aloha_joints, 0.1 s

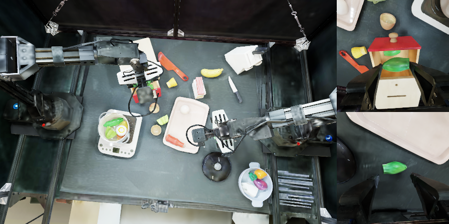R joints 10 -3 42 -9 51 2, -25 -200 40, 12 1 -99, 96 26 12, 62. L joints 18 7 11 1 71 86, 127 107 129, 1 -1 -100, -35 94 -2, 54. Camera -185 -8 854, 27 2 -96, 7 -100 0
[0.311, 0.123, 0.185, 0.012, 1.245, 1.507, 0.87, 0.178, -0.054, 0.735, -0.154, 0.886, 0.033, 0.99]

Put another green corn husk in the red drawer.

[0.318, 0.148, 0.238, 0.007, 1.168, 1.513, 0.69, 0.175, -0.020, 0.759, -0.162, 0.829, 0.059, 1.00]
